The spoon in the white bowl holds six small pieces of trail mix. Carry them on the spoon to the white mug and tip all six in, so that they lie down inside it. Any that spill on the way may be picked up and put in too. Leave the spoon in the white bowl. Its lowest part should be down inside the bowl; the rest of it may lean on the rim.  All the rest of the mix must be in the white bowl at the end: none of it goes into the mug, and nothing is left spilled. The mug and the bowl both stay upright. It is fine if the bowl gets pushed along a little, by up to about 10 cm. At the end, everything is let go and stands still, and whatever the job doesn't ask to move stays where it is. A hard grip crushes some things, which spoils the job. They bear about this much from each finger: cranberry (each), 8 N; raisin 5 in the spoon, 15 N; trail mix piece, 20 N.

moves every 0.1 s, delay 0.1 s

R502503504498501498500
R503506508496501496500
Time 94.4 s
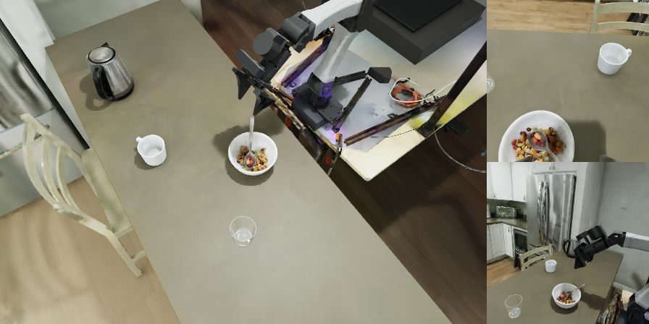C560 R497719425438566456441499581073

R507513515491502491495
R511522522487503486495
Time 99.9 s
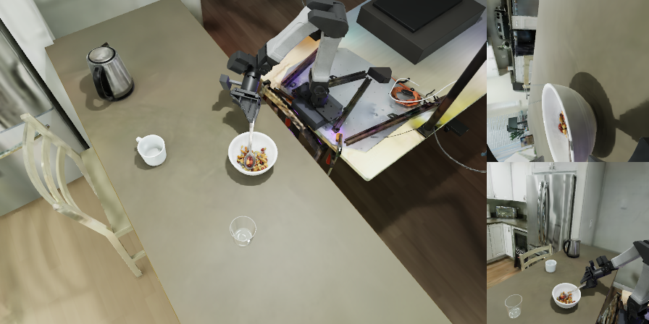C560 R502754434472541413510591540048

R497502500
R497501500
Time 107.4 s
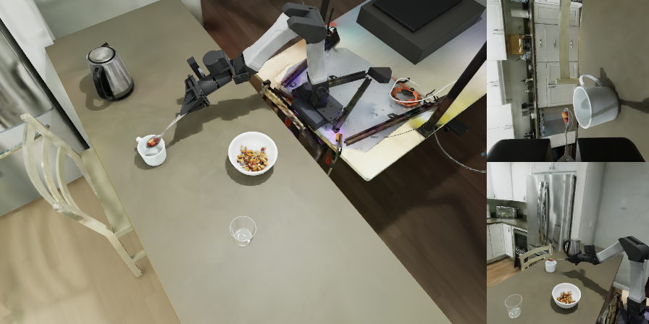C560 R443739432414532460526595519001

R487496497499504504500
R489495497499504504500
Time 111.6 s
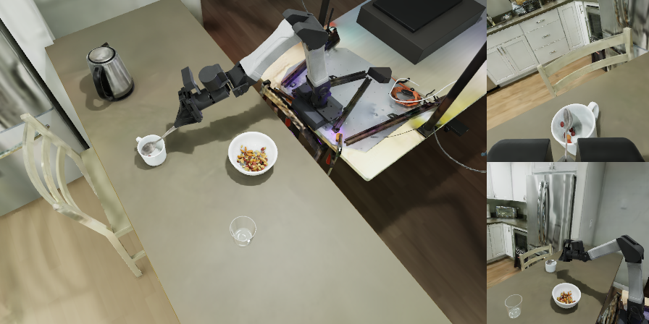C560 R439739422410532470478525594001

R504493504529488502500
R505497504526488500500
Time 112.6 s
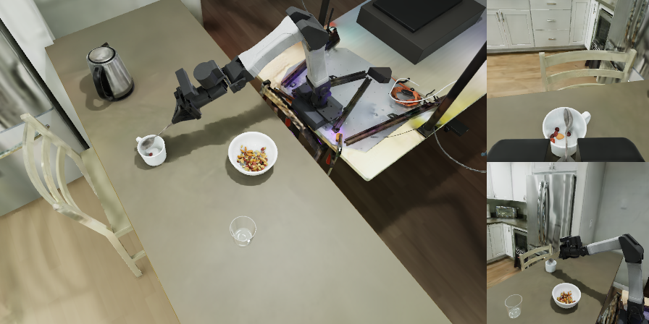C560 R438735423413538469464494593001

R504503500502498498500
R502500499
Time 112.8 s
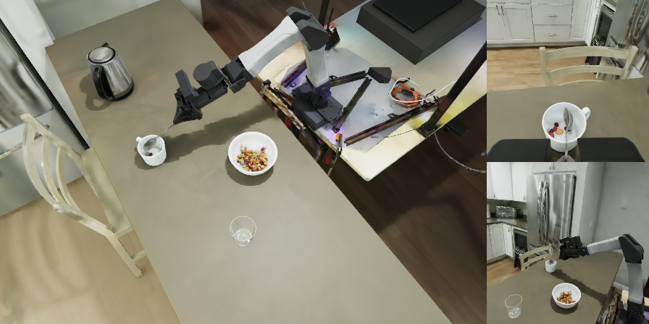C560 R439737423414541469463492593001

R501498499
R500496499
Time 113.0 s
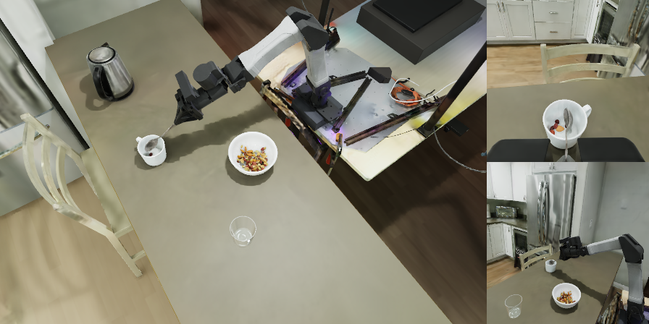C560 R439738423415542469462492592001

R499496499
R499496500
R499497500
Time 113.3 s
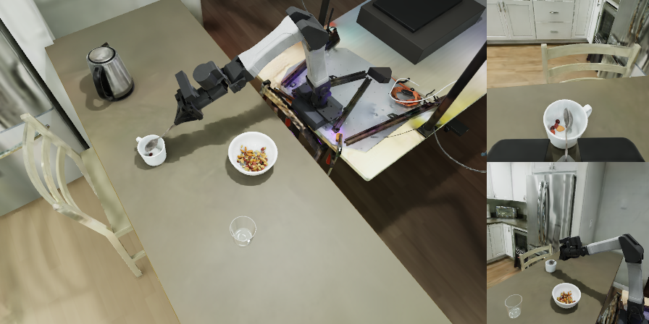C560 R439737423415542469462492592001

R500498500
R500498500
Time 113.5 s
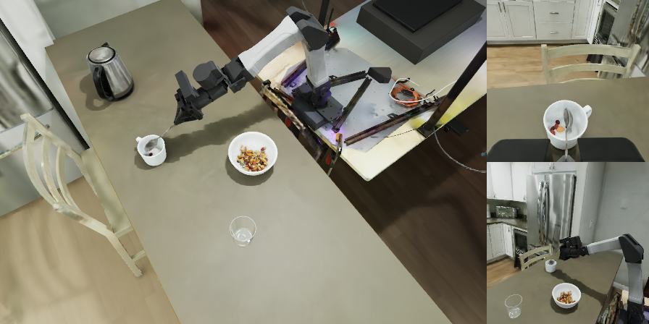C560 R439737423415541468462492592001

R500498500
R500498500
R498495502497500499500
R497491503495500496500
R494485507490499491500
R492482511486499487500
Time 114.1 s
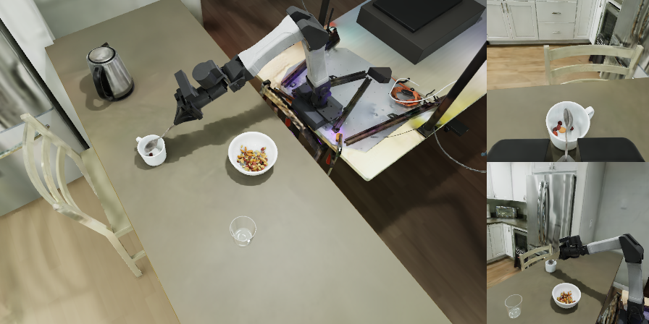C560 R439735422416542466460494592001

R493486517483499482500
R498496518483499478500
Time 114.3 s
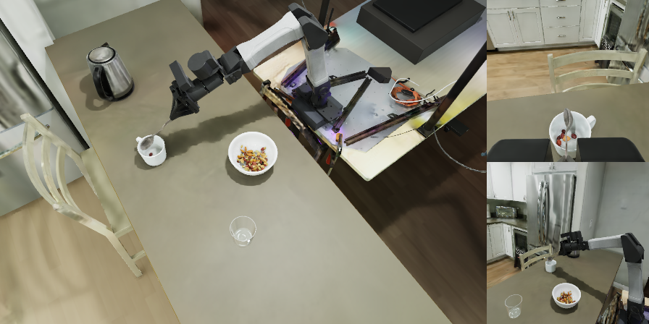C560 R436727423417540462460502591001

R507509514482497473500
R514519509482496471500
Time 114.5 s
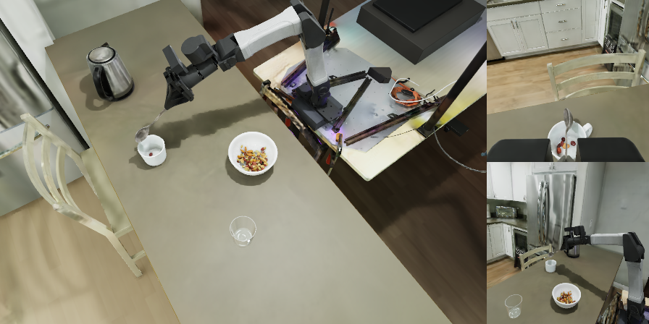C560 R434721427418541459460512591001

R522523508481496470500
R526521507481496470500
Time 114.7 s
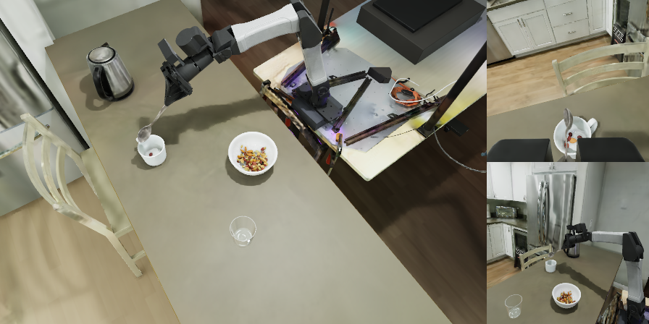C560 R435720429424545454460524589001

R532518507480496471500
R536515506480497473500
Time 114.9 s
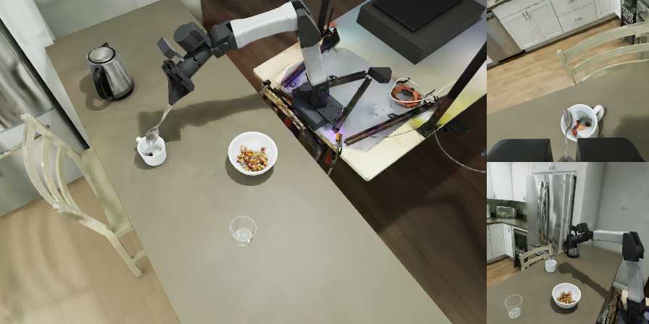C560 R438722430430549448462536585001

R544515505480497473500
R552514505480497474500
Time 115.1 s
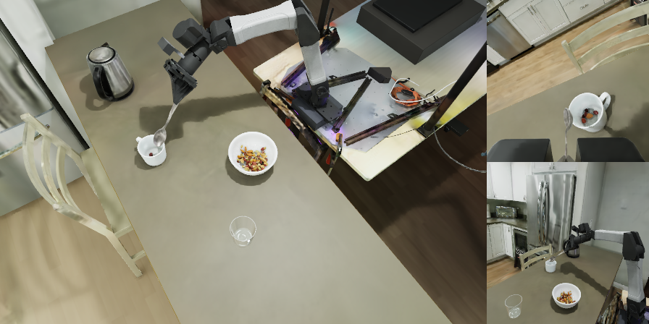C560 R442722431436551443465547581001

R545512503484498479500
R546507503485499482500
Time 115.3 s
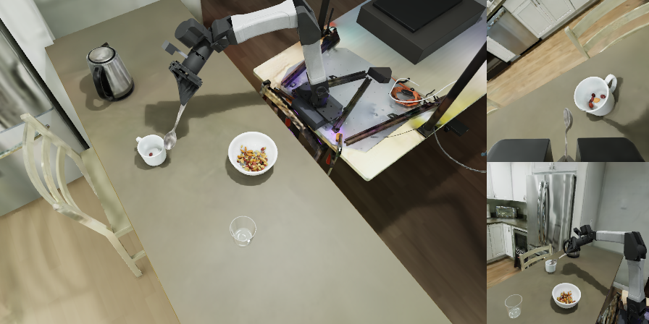C560 R448725432443553437470557576001

R547504502485499484500
R546506503486499485500
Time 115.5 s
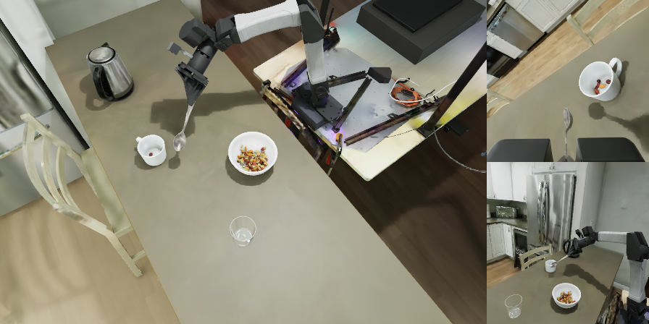C560 R454726432447553434474564572001

R546506504486500485500
R546508503485500485500
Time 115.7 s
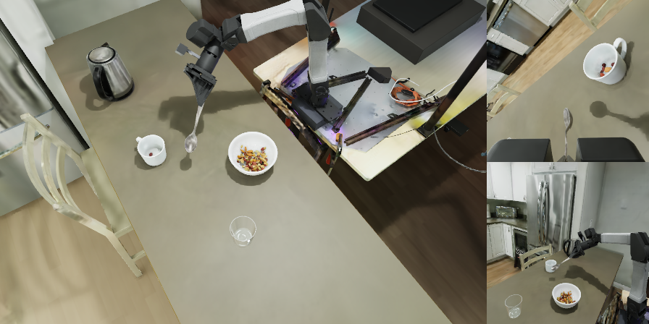C560 R461727432452553430478570568001

R547510503485500485500
R546510502485499486500
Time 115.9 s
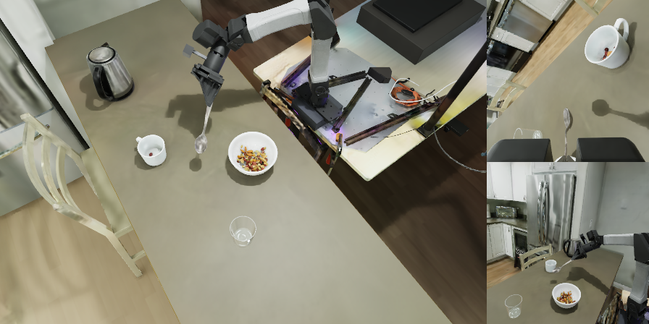C560 R469728433456552427483575564001

R545509502485499488500
R545509502485500489500
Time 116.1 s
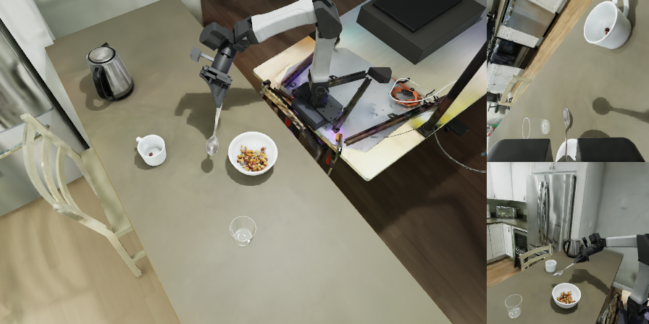C560 R476730433460550423489580559001

R544511501486500489500
R538510501487500490500
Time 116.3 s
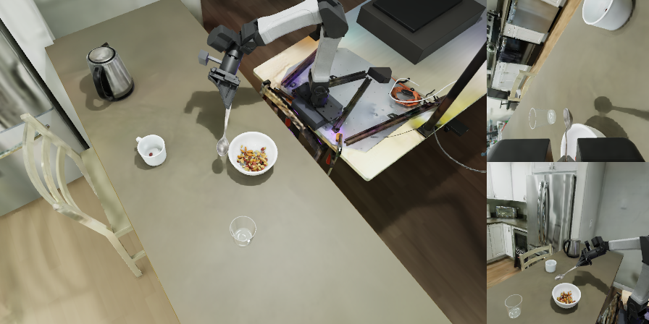C560 R483732433463548420493584554001

R531509500488500491500
R524507501490500493500
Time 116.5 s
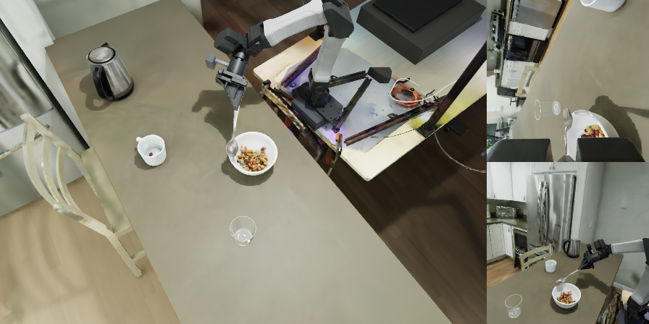C560 R489734433466545418497587549001

R520506501491500494500
R517506502492500494500
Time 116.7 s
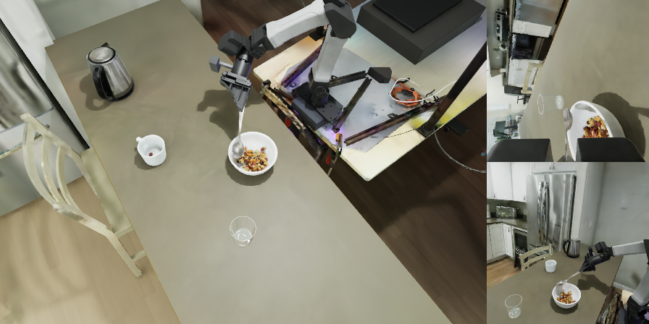C560 R493735433468543416500589546001

R516507502493501495500
R514507502494501495500
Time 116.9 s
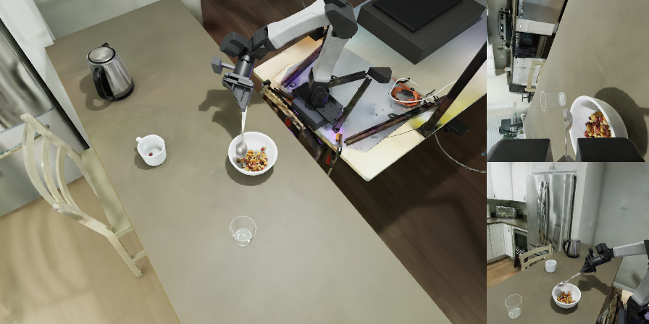C560 R495735433469541414502590543001

R514506502494501495500
R510504502495501496500
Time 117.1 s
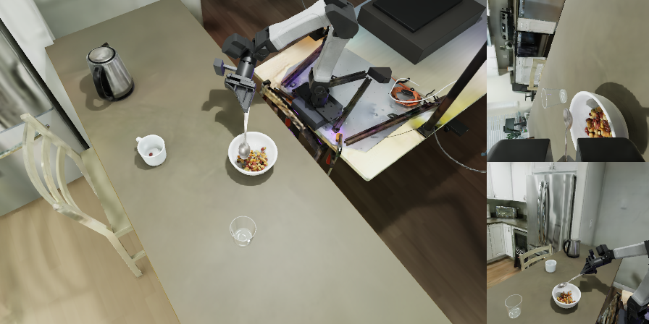C560 R497736433470540414504591541001

R510506502495501496500
R511507502495501496500
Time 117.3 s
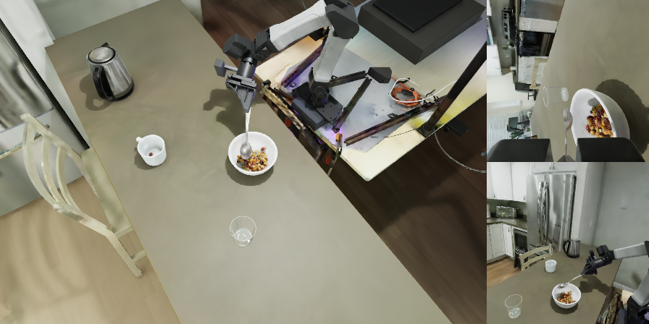C560 R498736433470539413505592540001

R512507502495501496500
R509506502496501496500
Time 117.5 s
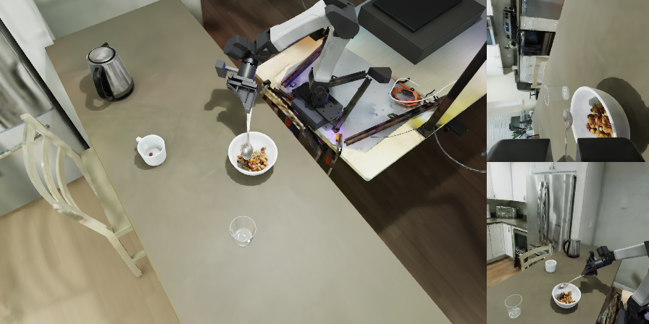C560 R499737433471538412506592538001

R506503502497501497500
R505503502498501498500
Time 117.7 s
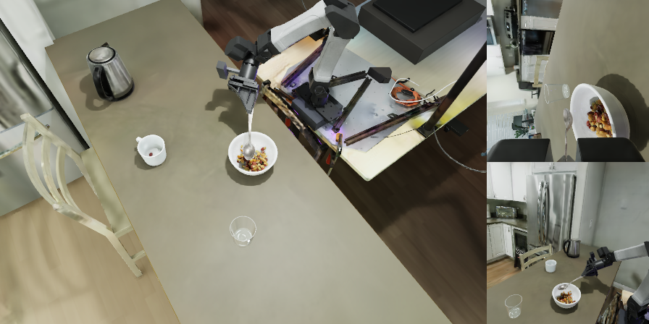C560 R500738433472538412507593537001

R504503502498502498500
R504503503498502498500
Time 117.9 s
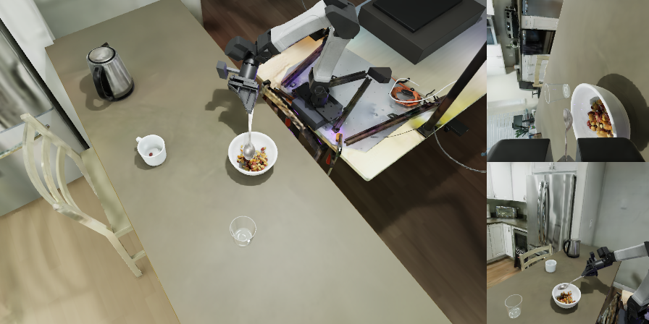C560 R500738433472537412506593537001

R504503502
R502502501
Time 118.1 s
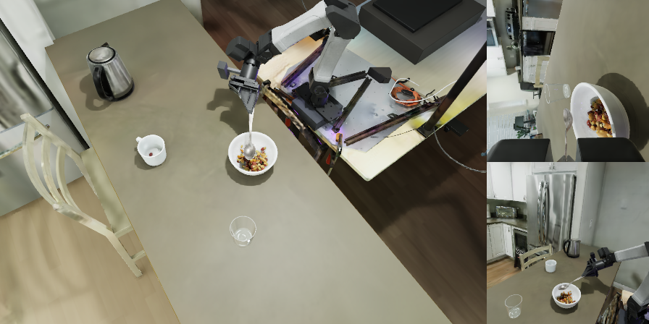C560 R500738433471537412508593536001

hold
hold
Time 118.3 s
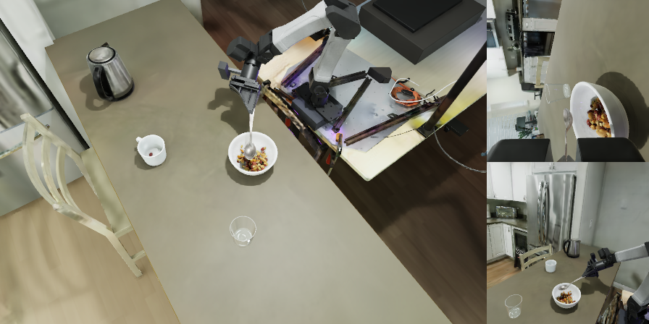C560 R501738433471536412509593536001

hold
hold
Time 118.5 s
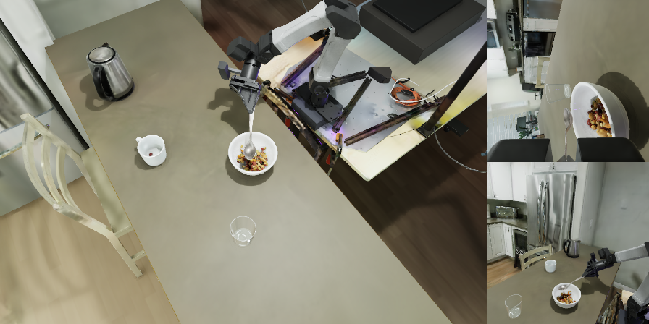C560 R501738433471536411509593535001

hold
R501507500
R500512501
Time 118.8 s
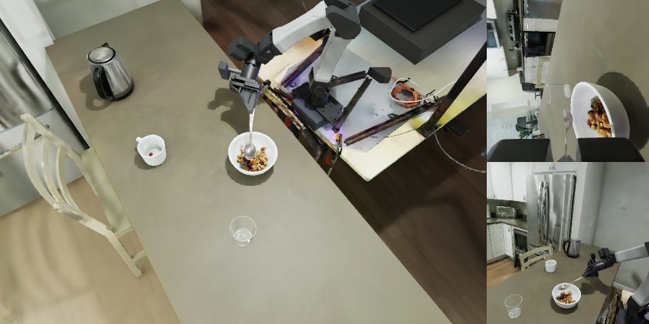C560 R501738433471536411508593535001

R500520501
R499525501
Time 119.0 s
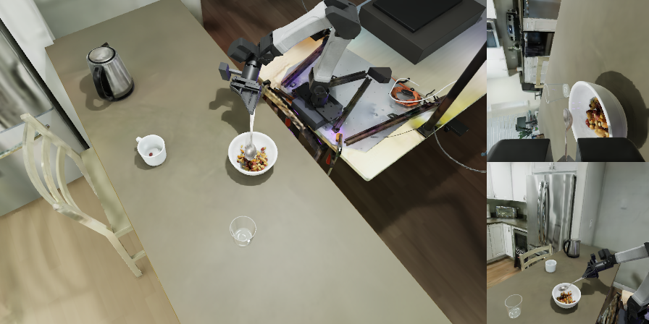C560 R501740433471536411508593535001

R497528501
R497528500
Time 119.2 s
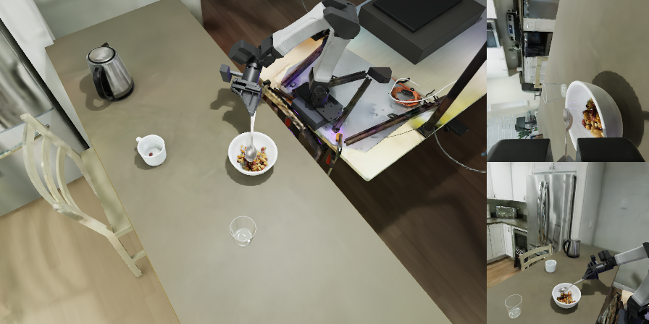C560 R502743433471536411508593535001

R496524500
R495522501
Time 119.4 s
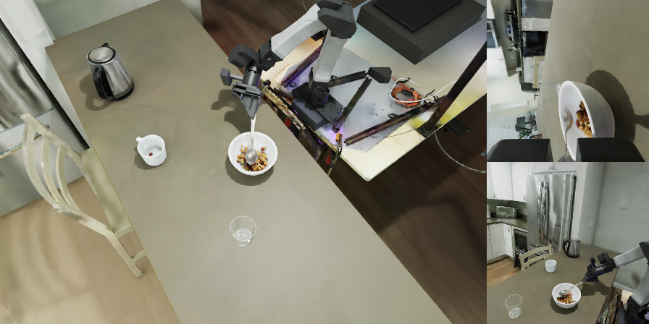C560 R502747433471536411509593535001

R495520501
R496520500
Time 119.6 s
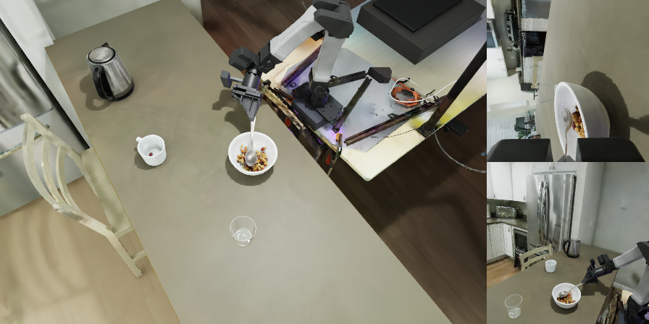C560 R502749433471536411509593535001

R498516500
R498514500
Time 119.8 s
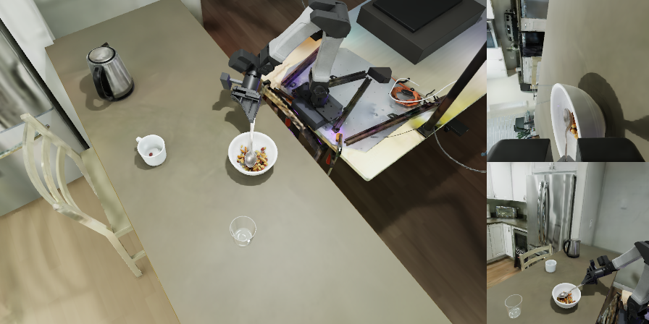C560 R501752433470536411508593535001

R498510500
R498508500
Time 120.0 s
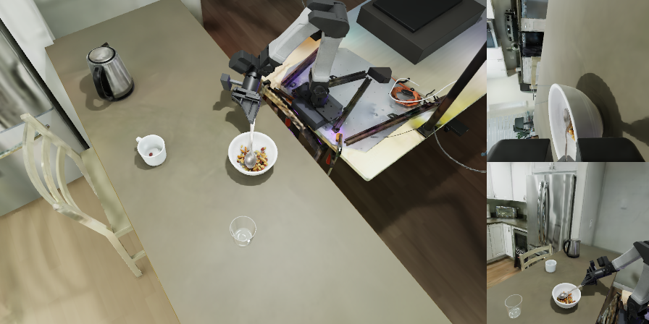C560 R501753433470536411508593535001

R499507500501499498540
R499507500501499498540
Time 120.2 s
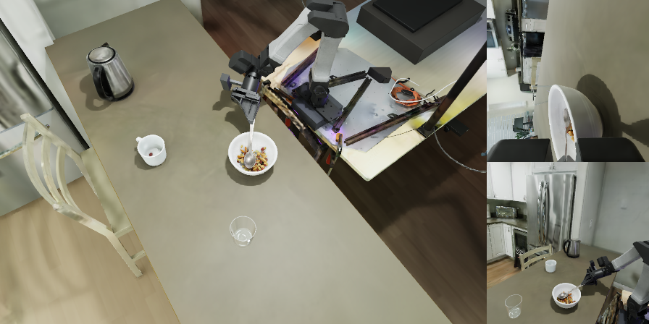C560 R501753433470535411507593535004

R499508500501499498540
R499508500501500497522
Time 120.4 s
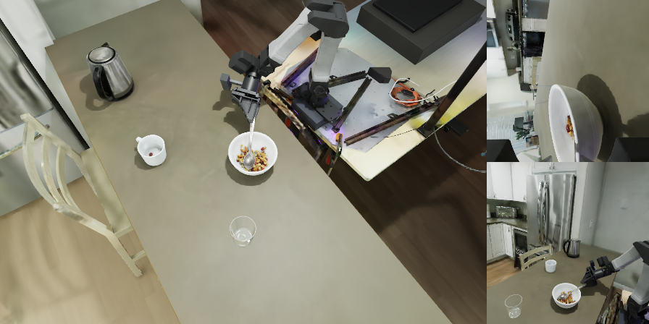C560 R501753433470535411507593535038

R499506500501500498505
R498503500
